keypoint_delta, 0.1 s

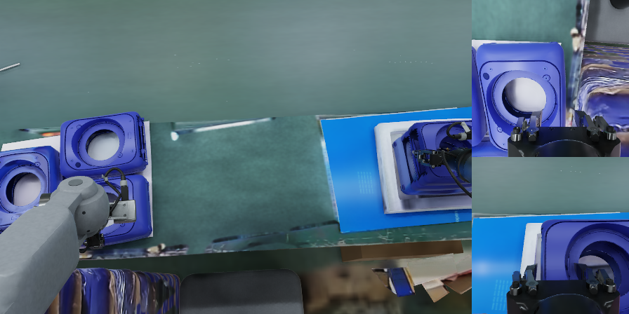R 490 907 317, -3 89 46, 100 -1 7, 58. L -330 909 114, -22 97 -2, 14 2 -99, 48. Camera 1045, 0 95 32, 100 0 0

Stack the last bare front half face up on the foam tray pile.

R502502499494501499504502499 L500500500501500495500500504
